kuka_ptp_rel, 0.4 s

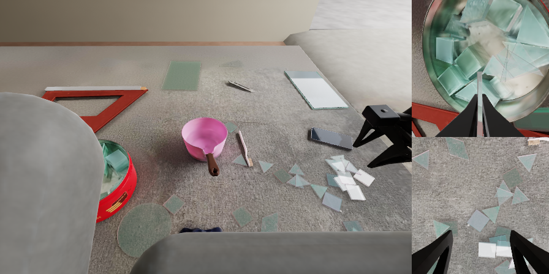R joints -57 99 -65 -113 21 -9 -65, 366 -321 233, -1 42 -91, 100 3 0, 59. L joints -32 91 -42 -76 -27 -64 -20, 383 472 179, 27 -39 -88, -74 50 -45, 4. Torso joints 667. Base. Camera 62 59 603, 70 -1 -72, -1 -100 0

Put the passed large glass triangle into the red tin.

R: GRIP(60.2)
L: PTP_REL {A1 0.50, A2 -0.59, A3 0.71, A4 0.66, A5 -0.75, A6 -0.23, A7 -0.12}
L: GRIP(0.0)
